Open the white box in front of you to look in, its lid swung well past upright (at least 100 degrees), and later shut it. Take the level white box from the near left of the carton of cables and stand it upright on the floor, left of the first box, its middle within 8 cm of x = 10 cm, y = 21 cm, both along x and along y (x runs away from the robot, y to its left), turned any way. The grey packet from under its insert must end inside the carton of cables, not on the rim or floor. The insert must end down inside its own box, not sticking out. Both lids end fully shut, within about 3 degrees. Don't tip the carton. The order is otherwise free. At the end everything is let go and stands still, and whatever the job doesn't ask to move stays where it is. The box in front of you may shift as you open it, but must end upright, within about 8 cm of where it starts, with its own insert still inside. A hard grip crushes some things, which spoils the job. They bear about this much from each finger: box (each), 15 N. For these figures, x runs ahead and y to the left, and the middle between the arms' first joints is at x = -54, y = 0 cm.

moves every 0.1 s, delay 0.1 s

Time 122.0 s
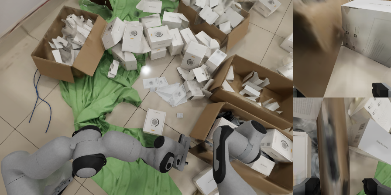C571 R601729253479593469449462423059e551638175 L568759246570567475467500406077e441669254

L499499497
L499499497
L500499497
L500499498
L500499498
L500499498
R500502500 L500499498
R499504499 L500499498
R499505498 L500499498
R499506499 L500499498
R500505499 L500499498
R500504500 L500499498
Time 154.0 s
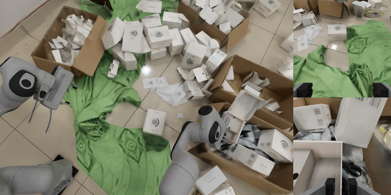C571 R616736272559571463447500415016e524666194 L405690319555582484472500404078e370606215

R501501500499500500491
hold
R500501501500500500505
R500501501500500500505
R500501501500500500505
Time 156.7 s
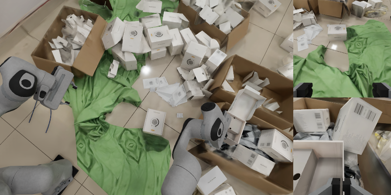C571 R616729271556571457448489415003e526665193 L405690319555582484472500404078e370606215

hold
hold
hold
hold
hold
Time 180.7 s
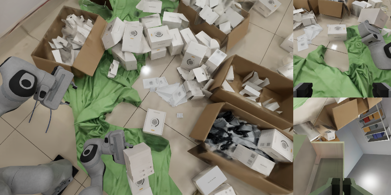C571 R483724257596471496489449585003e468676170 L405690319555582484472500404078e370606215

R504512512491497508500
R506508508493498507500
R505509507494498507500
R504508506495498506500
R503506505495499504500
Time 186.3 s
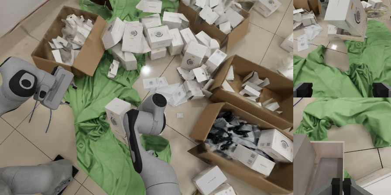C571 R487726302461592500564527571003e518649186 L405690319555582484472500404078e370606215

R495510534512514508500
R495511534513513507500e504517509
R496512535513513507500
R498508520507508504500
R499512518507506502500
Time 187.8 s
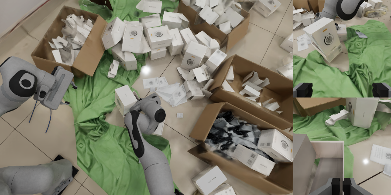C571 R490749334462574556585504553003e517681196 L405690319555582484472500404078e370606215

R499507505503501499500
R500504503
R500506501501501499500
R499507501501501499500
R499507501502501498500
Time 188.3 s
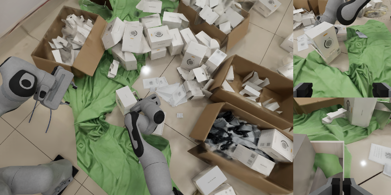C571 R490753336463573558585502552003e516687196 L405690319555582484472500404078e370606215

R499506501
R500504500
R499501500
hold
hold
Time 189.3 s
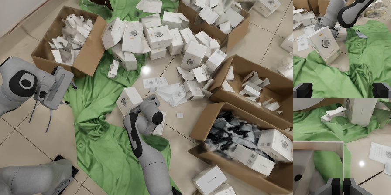C571 R489755336464572559586500552003e515689196 L405690319555582484472500404078e370606215

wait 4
R500503500501500500500
R500505500503500501500
R500505500
R501503500
R501502500499499500518
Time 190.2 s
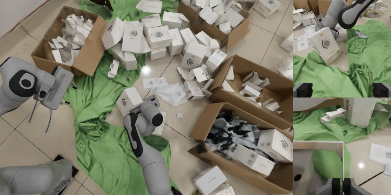C571 R489756336464570561586499551003e515690196 L405690319555582484472500404078e370606215

R501502500499499500518
R501501501500500500511
hold
hold
hold
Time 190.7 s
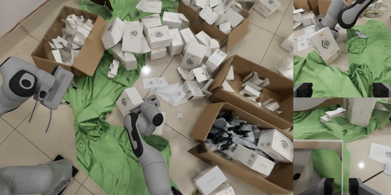C571 R490756336464571561586499551019e516690196 L405690319555582484472500404078e370606215

hold
hold
R505494496500500500521
R509487492500500500521
R514485488499499500540
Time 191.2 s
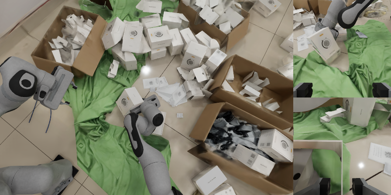C571 R491754335464570562586499551042e517687196 L405690319555582484472500404078e370606215

R515487487499499500537
R517495488500500500526
R517499488500500500505
R516499487
R516498485
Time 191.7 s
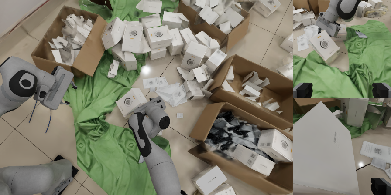C571 R500751330464571560586500552079e523672195 L405690319555582484472500404078e370606215

R513496482
R512495479
R511485474
R510475470
R507474473
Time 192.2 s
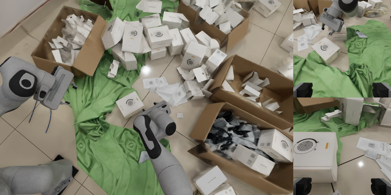C571 R506744320464571561586500552078e530660192 L405690319555582484472500404078e370606215

R505481478
R503495489
R502500495
hold
hold
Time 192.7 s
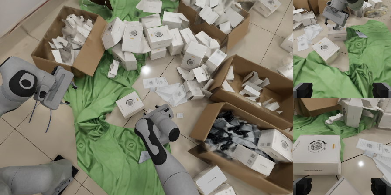C571 R507739314463571560585500552078e535649186 L405690319555582484472500404078e370606215

R501496485
R502492471
R504489460500499499500
R504489461
R504492463499498499500
R502495475
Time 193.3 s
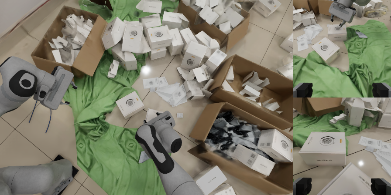C571 R508735298463571560585499553078e540640180 L405690319555582484472500404078e370606215

R502497474498494496500
R502500469498489492500
R503502469497491493500
R504502475496490493500
R502506479496486492500
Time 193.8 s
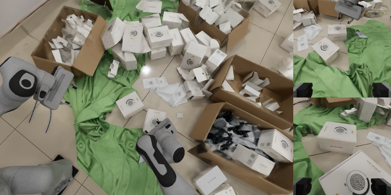C571 R508734286462577552575492566078e541631173 L405690319555582484472500404078e370606215

R504509476495484490500
R503506477496485489500
R503507478495485489500
R503508478495485490500
R504508478495485490500
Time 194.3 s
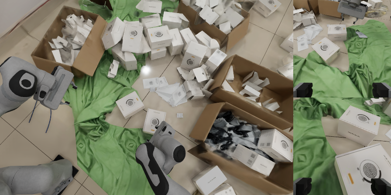C571 R509739275465587535550486585078e536626168 L405690319555582484472500404078e370606215

R504508478495485490500
R503507478495485489500
R503506478496485489500
R504507478496485489500
R504508478496485490500
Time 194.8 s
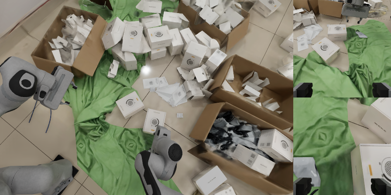C571 R510743264474595519520486597078e532623165 L405690319555582484472500404078e370606215

R504507479495485490500
R504506479495485489500
R504506479496486489500
R503506480497488491500
R504504486497492494500
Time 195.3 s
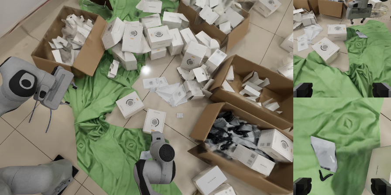C571 R511747254488599507491492599078e529621163 L405690319555582484472500404078e370606215

R504502489498493495500
R503502491498493495500
R502503489498494495500
R502502491498495496500
R502501493499496497500
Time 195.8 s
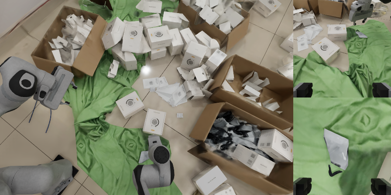C571 R512748249495600502479497598078e527620162 L405690319555582484472500404078e370606215

R502501493499496497500
R503502492499495496500
R503501492498496496500
R501500495499498498500
R501499498
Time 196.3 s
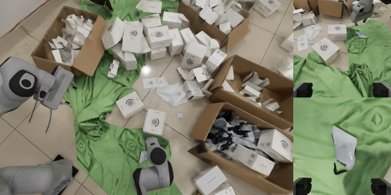C571 R512749247500600500472500596078e526620161 L405690319555582484472500404078e370606215

hold
R502500499
R501500499
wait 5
R494509500500499500500
R488518500500498500500
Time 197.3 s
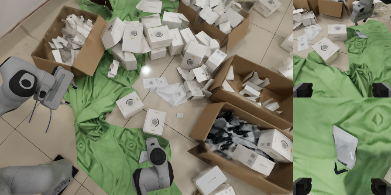C571 R512749246500600500471500596078e526621162 L405690319555582484472500404078e370606215

R481528501500497500500
R481529502500497500500
R485523503
R490519502500498500500
R493517502
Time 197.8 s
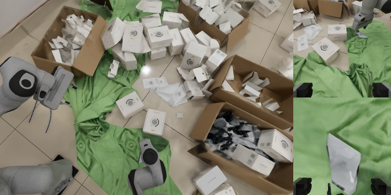C571 R504762246500600500467500594078e523627169 L405690319555582484472500404078e370606215

R494516502
R494513502
R495509502500499499500
R498508502
R500508502
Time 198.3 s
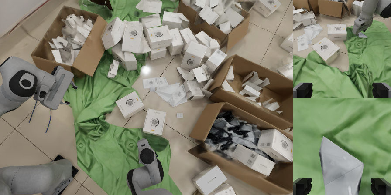C571 R501768246500600500465500594078e521631173 L405690319555582484472500404078e370606215

R501509502
R500508501
R499508501
R499505501
R500503501
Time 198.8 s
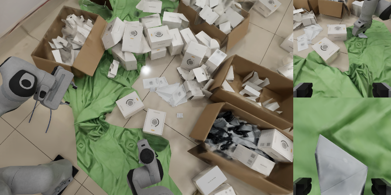C571 R501771246500600500465500594078e521633175 L405690319555582484472500404078e370606215

R500501501
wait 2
R500502501
R500503501
R500504501
R500504501
R500504500
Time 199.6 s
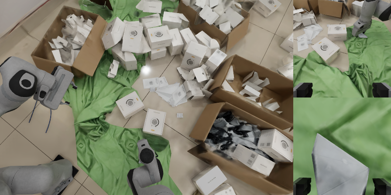C571 R501773246500600500465500594078e521634176 L405690319555582484472500404078e370606215

R500504500
R500500500
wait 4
R500499500
R500499500500500500495
R500499500500500500495
R500499500500500500495
R500499500500500500495
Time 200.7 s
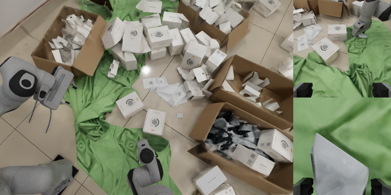C571 R501773247500600500465500594070e521634176 L405690319555582484472500404078e370606215

R500499500500500500495
R500500499500500500495
R500500499500500500495
R500500499500500500495
R500500500500500500495
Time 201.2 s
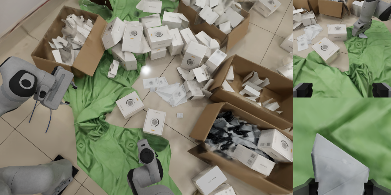C571 R501773246500600500465500594054e521634176 L405690319555582484472500404078e370606215

R500500500500500500495
R500500500500500500495
R500500500500500500495
R500500500500500500495
R500500500500500500495
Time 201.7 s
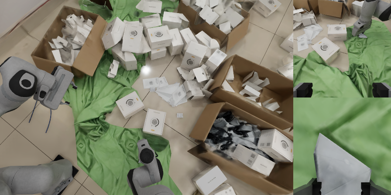C571 R501773247500600500465500594043e521634176 L405690319555582484472500404078e370606215

R500500500500500500495
R500500500500500500495
R500500500500500500495
R500500500500500500509
hold
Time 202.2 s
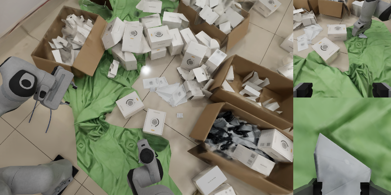C571 R501773247500600500465500594043e521633176 L405690319555582484472500404078e370606215

hold
hold
R500497500
R500494500
R500492500
R500492500
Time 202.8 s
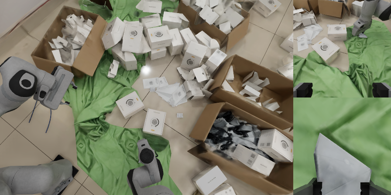C571 R502771247501600501465500594043e521633175 L405690319555582484472500404078e370606215

R500496499
R500498499
hold
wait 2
R500488501
R500476501
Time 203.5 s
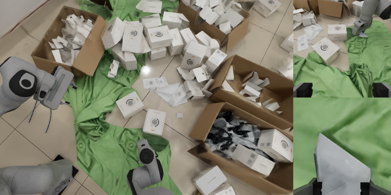C571 R501769247500600501465500594043e522630172 L405690319555582484472500404078e370606215

R508463502
R514460502
R527461506
R533462509
R536461510
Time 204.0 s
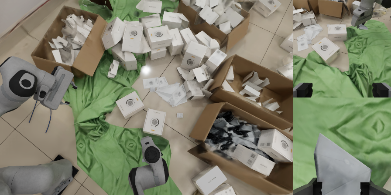C571 R511749249501600501465500594043e525621162 L405690319555582484472500404078e370606215

R534460510
R533460510
R534461510
R538465512499502500500
R540468512499503500500
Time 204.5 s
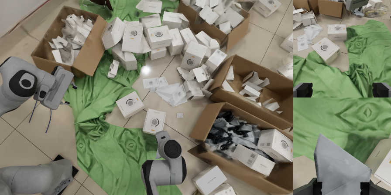C571 R530728255501600501467500594043e530616154 L405690319555582484472500404078e370606215

R537476512500504500500
R532483510500505501500
R529487509500505500500
R517492506
R520495507499504500500
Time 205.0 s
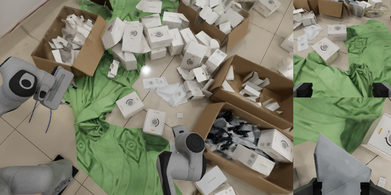C571 R547718260500600501474499597043e534615153 L405690319555582484472500404078e370606215

R525496509499507500500
R537493513500508500500
R522495508500504500500
R517499507500505500500
R523500509500508500500
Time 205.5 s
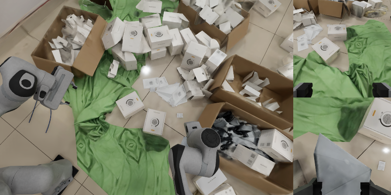C571 R558716263500600500485500599043e537617156 L405690319555582484472500404078e370606215

R538499512500510500500
R524500508499506501500
R518500508499506500500
R523500509500508500500
R538500512500510500500
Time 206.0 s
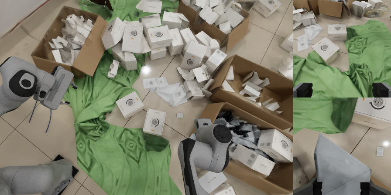C571 R572716267500600500500500600043e541621160 L405690319555582484472500404078e370606215

R524501508499506500500
R519500509499506500500
R523499509500508500500
R538500511500510500500
R525502507500506500500
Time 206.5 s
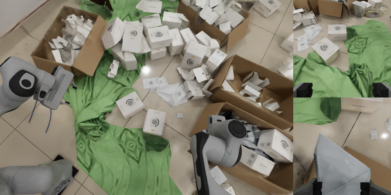C571 R588716271500600500515500599043e545626165 L405690319555582484472500404078e370606215

R518500509499506500500e512511508
R523499510500508500500e513513509
R539499511500510500500
R525502507499506500500
R517503509499505500500
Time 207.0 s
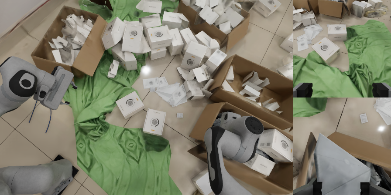C571 R602717275499600500528500596043e552633170 L405690319555582484472500404078e370606215

R523503511500508499500
R539506511500510499500
R524505507499506500500
R515510507499504500500
R515517508500505500500
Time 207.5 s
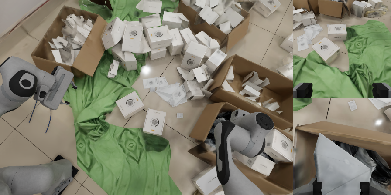C571 R612719279500600500539500592043e558643176 L405690319555582484472500404078e370606215

R527527508500507500500
R522533507500505500500
R511532505
R504533504
R504520503
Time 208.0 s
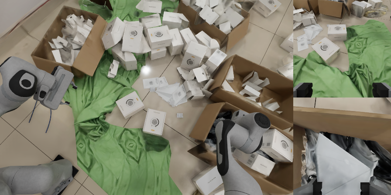C571 R620735281500600499545501589043e562653181 L405690319555582484472500404078e370606215

R505518502
R503517502
R503524501
R503522502
R503513502
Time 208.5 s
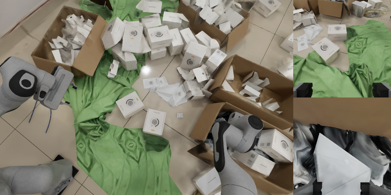C571 R622746282500600499545501589043e563659183 L405690319555582484472500404078e370606215

R502505502
R502507501
R501508501
R501509501
R501508502
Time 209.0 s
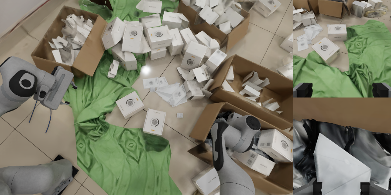C571 R622749282500600499545501589043e564662183 L405690319555582484472500404078e370606215

R502507502
R502508501
R502506501
R501503501
hold
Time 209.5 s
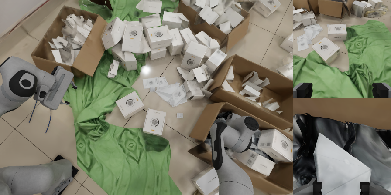C571 R623752282500600499545500589043e564664184 L405690319555582484472500404078e370606215

hold
hold
hold
R500500500500501500514
R500500500500501500514
R500500501500500500509
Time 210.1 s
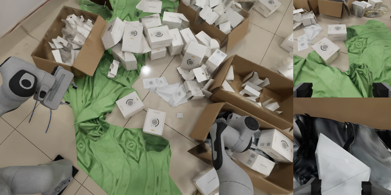C571 R623752282500600500546500589056e564664184 L405690319555582484472500404078e370606215

hold
hold
hold
R500486500
R500471500
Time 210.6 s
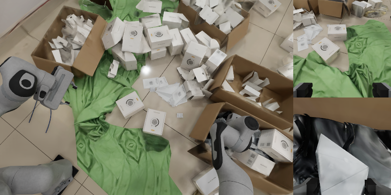C571 R623751282500600500546500589056e564662183 L405690319555582484472500404078e370606215

R499452499
R499445497
R496445493
R494447489
R489451484
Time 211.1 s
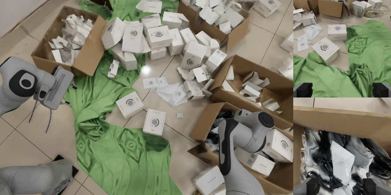C571 R622723281500600500546500589056e561650179 L405690319555582484472500404078e370606215

R487453481
R489466483
R492476487
R497492494
R499499498
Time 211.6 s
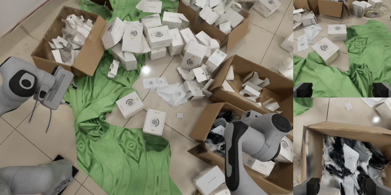C571 R617707274500600500546500589056e557637172 L405690319555582484472499404078e370606215

hold
hold
hold
hold
hold
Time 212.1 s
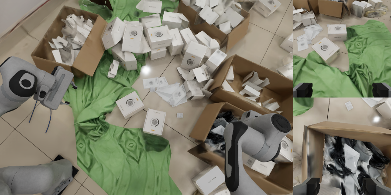C571 R617707274500600500546500589056e557637172 L405690319555582484472499404078e370606215

hold
hold
hold
hold
hold
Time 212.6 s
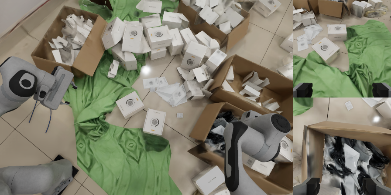C571 R617707274500600500546500589056e557637172 L405690319555582484472499404078e370606215

hold
hold
hold
hold
hold
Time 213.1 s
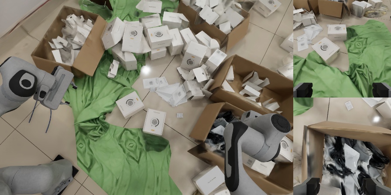C571 R617707274500600500546500589056e557637172 L405690319555582484472499404078e370606215

done
